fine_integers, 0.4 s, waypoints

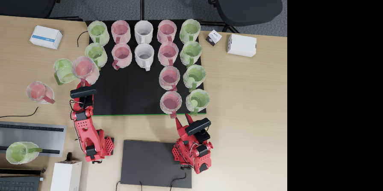R 109 -141 189, 71 37 -60, -46 89 1, 36. L 218 255 220, 85 23 -47, 26 -97 -1, 11. Camera 2 0 919, 25 1 -97, 6 -100 0
10893,-14130,18913,-5191,21708,2688,3612,21804,25477,22036,-25594,-3315,-15317,1086

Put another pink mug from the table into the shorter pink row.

10910,-14144,18927,-5182,21702,2686,3630,23206,19236,21505,-27046,171,-15905,0
